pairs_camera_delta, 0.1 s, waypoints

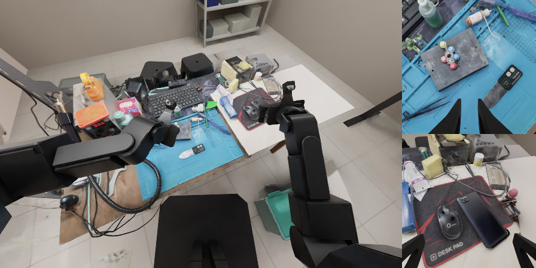R 282 -106 525, 6 -47 88, 99 -10 -12, 99. L -108 -2 506, 18 4 98, 92 35 -19, 18. Base. Camera 565, 0 -48 -87

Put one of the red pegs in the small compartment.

R: position x=-1 y=-1 z=+0 rotation rx=-0.1 ry=+0.0 rz=+0.0 | L: position x=+0 y=+0 z=+0 rotation rx=+0.3 ry=-0.5 rz=-0.6 grip=+1 | base forward=+10 left=+4 turn_left=-0.3
